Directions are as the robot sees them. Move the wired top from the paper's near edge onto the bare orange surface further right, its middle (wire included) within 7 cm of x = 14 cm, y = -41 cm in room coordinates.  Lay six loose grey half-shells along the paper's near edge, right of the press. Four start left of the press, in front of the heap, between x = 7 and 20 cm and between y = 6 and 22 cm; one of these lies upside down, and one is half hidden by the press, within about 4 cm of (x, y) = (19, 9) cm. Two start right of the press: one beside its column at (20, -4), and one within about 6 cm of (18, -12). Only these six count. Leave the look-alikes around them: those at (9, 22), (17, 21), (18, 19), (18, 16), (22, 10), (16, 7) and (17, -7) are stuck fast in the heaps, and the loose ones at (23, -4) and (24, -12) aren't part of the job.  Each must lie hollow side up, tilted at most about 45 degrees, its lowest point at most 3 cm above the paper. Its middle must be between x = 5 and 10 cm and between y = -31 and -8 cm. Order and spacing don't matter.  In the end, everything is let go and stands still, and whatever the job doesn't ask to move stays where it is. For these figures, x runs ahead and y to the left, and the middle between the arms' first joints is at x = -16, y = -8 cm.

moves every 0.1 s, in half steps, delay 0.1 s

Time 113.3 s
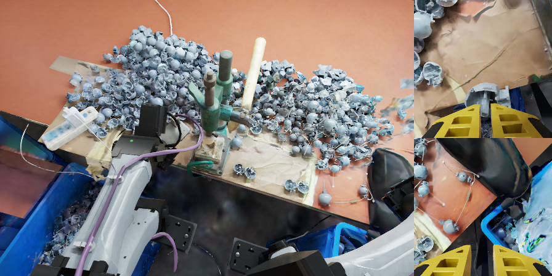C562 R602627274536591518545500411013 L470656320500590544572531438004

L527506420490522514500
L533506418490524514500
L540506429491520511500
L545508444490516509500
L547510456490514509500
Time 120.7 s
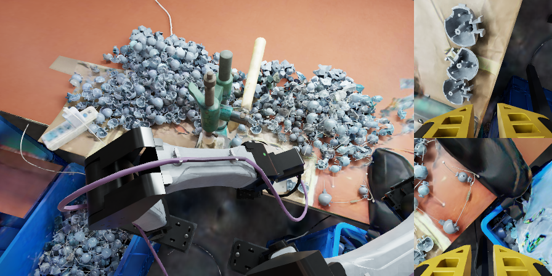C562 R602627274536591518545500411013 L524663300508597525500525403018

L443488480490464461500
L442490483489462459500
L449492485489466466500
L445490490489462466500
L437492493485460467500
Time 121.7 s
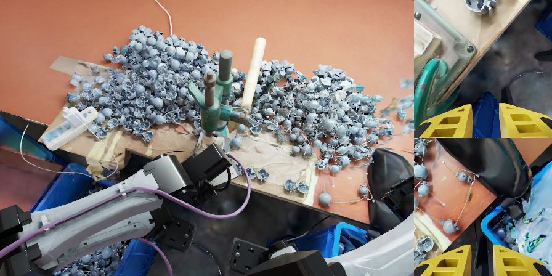C562 R602627274536591518545500411013 L496658302528591531555511417018

L430496518484462476500
L436498516482468476500
L447496519485474473500
L458490526490478469500
L478488543492484467500
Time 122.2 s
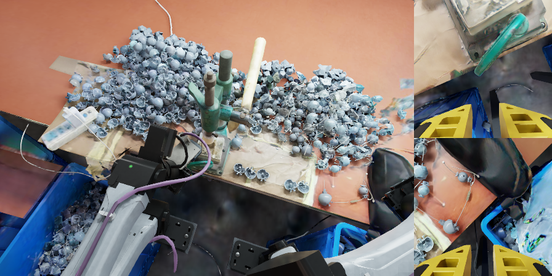C562 R602627274536591518545500411013 L479659308526591532580499440018

L493482563496486466500
L512474586501490464500
L522470609509488463500
L522468604513488469500
L525468607514486471500
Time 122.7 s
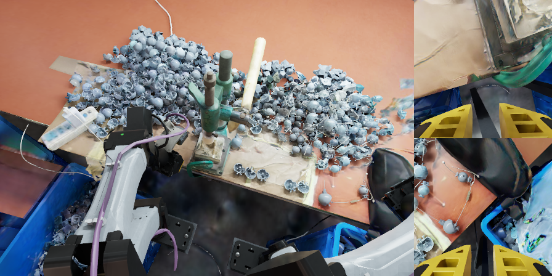C562 R602627274536591518545500411013 L477661318536591521584478450018

L528470611511484469500
L531470618509484468500
L535474619508484466500
L537474616506484465500
L539472609506484465500
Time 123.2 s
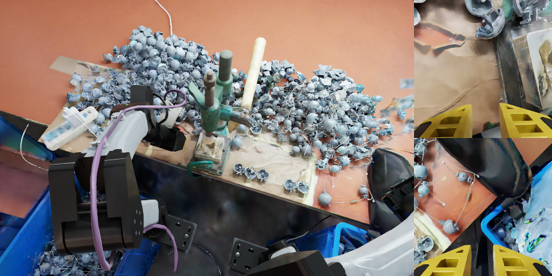C562 R602627274536591518545500411013 L480662336544587521585467459018

L533470586507488470500
L535476571509490474500
L535482558507492477500
L536486554505494477500
L533490546507494481500
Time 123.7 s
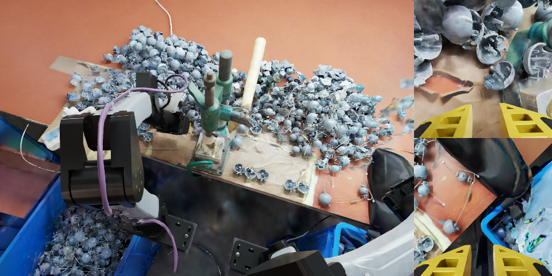C562 R602627274536591518545500411013 L483663347550584522584459465018

L531488538509496482500
L529488531510498484500
L525488528510498486500
L524490524508498487500
L526494521508498487500
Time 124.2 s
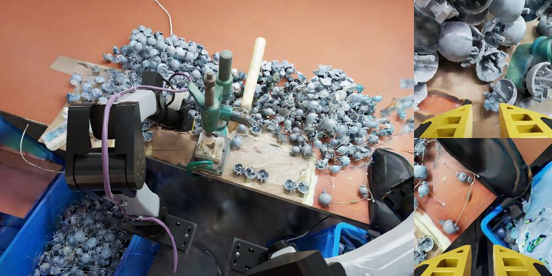C562 R602627274536591518545500411013 L486665350551583523584458465018

L523498520507498487500
L522498516507498487500
L518496511505498488500
L515492508505498488500
L514492504503500489500
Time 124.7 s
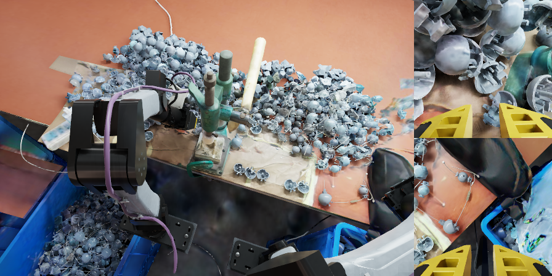C562 R602627274536591518545500411013 L488666352551582525584458465018

L513494502503500489500
L513494502503500489500
L513492502503500489500
L513494502503500489500
L513494502503500489500
L513492502503500489500
L513492502503500489500
L513492502503500489500
L513494502503500489500
L513492502503500489500
L511494503501500489500
L511496501501500491500
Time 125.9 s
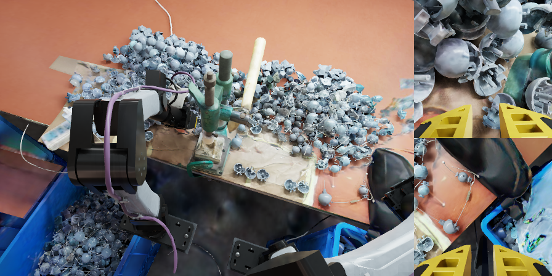C562 R602627274536591518545500411013 L488666353552581526583458465018

L511496501501500491500
L511494501501500491500
L511494501501500491500
L511494501501500491500
L511494501501500491500
L511494501501500491500
L508496500502500493500
L506496498
L504496499
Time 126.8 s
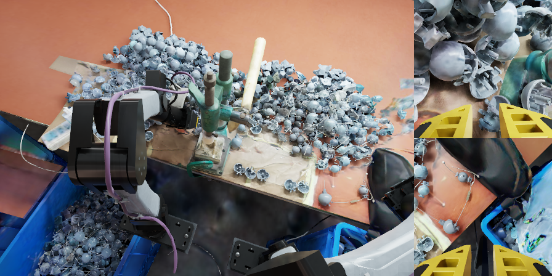C562 R602627274536591518545500411013 L489665353555580526582455465018

L503496501
L501496502
L501496502
hold
L505502503
L509506503
L513512507
L514516506
L508514506
